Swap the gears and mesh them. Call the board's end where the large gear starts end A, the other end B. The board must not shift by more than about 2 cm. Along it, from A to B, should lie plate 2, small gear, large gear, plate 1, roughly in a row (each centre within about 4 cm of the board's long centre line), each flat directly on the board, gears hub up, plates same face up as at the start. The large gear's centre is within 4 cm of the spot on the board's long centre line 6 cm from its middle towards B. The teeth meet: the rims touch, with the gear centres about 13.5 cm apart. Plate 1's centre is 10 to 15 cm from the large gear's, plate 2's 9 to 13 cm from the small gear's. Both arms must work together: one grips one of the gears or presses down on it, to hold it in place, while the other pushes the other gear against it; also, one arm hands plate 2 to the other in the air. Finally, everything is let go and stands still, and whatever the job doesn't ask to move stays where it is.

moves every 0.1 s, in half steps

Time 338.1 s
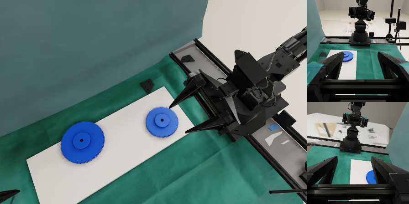C562 R519596290415494447448486584057 L447598249585496553553497415056

R487516506512504496500 L504510513498496510500
R476530514522510491500 L511518526495494518500
R450568538547518479500 L518542558490488538500
R432590556565524470500 L519554589486480554500
R429612582580524458500 L511578611480478568500
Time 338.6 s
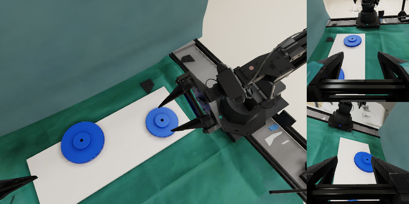C562 R512608295412517456453469582057 L450607256581518556557505418056

R439624593584518449500 L503592614474480573500
R460614594574510447500 L487596609470484571500
R479572566546502462500 L488556571480492541500
R489566563536500460500 L484550566478492536500
R503578574536494446500 L470570571468492543500
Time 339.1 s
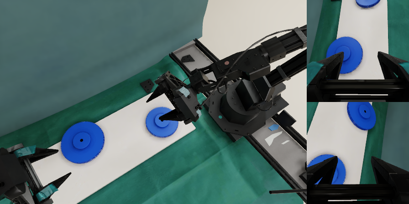C562 R505634313428567484438448559057 L448629276553566553557518420056

R517598592542488432500 L452594584459492556500
R536590591532482426500 L435602579450496556500
R549580585523474424500 L430598571445498552500
R556562568507472429500 L428588554446500540500
R559548556497472435500 L431574541451500531500
